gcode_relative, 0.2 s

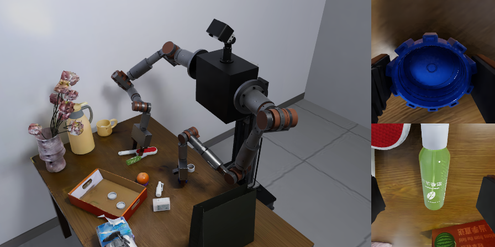R 506 -240 71, 33 3 -94, -8 100 0, 70. L 381 73 28, 0 0 -100, -48 -88 0, 54. Base. Head 0 50. Camera 1065 1203 1307, -44 -70 -56, -85 53 0

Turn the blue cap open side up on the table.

T1 G91 G1 X0.0 Y0.0 Z0.0 A0.0 B0.0 C0.0 S70.4
T2 G91 G1 X0.0 Y0.0 Z-1.9 A0.0 B0.0 C0.0 S49.6
